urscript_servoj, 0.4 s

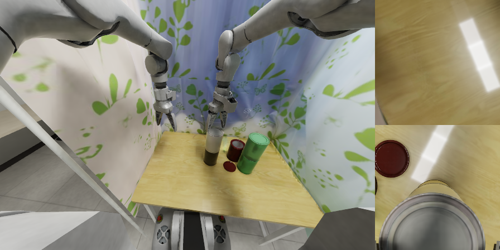R joints 58 -5 -155 -62 -21 71 3, 394 -143 312, 0 0 -100, -34 94 0, 94. L joints -56 2 154 -59 -133 70 -22, 417 149 305, 0 0 -100, -50 -87 0, 119. Base. Camera -114 26 696, 81 -1 -58, -1 -100 0
servoj([1.0175, -0.0848, -2.6983, -1.0883, -0.3655, 1.2465, 0.0480]) # right
rq_move(55) # right
servoj([-0.9697, 0.0406, 2.6838, -1.0294, -2.3145, 1.2206, -0.3904]) # left
rq_move(2) # left
set_base([0.000, 0.000, 0.0000])

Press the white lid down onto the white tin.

servoj([1.0209, -0.0833, -2.6944, -1.0869, -0.3680, 1.2495, 0.0468]) # right
rq_move(52) # right
set_base([0.000, 0.000, 0.0005])
